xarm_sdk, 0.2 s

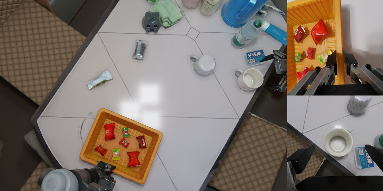R 584 -235 126, -5 46 -88, 100 10 0, 100. L 240 312 52, 6 -39 -92, -90 37 -22, 13. Camera 375 223 1110, 13 -2 -99, 0 -100 2
right.set_servo_cartesian([584.2, -235.4, 125.7, -180.0, -27.8, 95.7])
right.set_gripper_position(850)
left.set_servo_cartesian([240.0, 311.5, 51.5, -166.7, -19.5, -116.6])
left.set_gripper_position(109)

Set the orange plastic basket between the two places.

right.set_servo_cartesian([584.2, -235.5, 125.8, -180.0, -27.8, 95.8])
left.set_servo_cartesian([237.9, 312.3, 65.0, -166.9, -19.6, -116.5])
left.set_gripper_position(0)
